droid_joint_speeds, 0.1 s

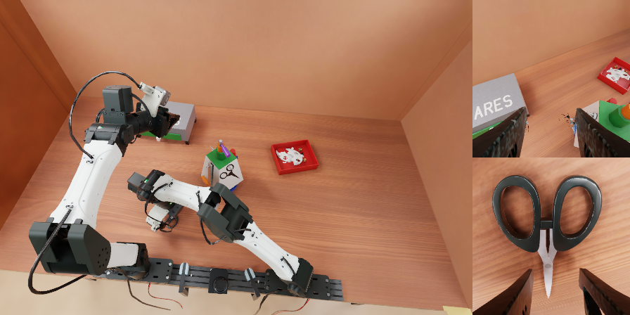R joints 68 146 124 -68 13 -85, 225 186 22, 21 -9 -97, 46 89 1, 42. L joints 1 76 75 -32 28 17, 393 184 334, 76 -44 -48, -51 -86 0, 44. Camera -132 -47 920, 55 3 -83, 9 -100 2

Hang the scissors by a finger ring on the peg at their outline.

[0.00, -0.01, -0.02, 0.01, 0.00, 0.00, 0.54, 0.00, 0.00, 0.00, 0.00, 0.00, 0.00, 0.53]
